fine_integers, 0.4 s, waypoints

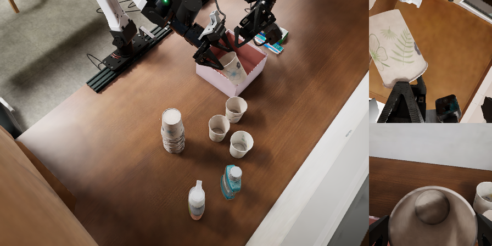R 397 -162 227, 90 17 -40, 19 -98 1, 71. L 407 -69 250, 25 -97 -1, 45 10 89, 91. Camera 665 -661 871, -30 35 -89, 76 65 0
39703,-16226,22712,-25384,-2584,-16623,7087,40695,-6900,24968,14838,5642,-1754,9100

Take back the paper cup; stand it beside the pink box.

39749,-17085,21047,-27745,-2769,-12805,6509,40708,-6894,24968,15811,1653,2381,9150
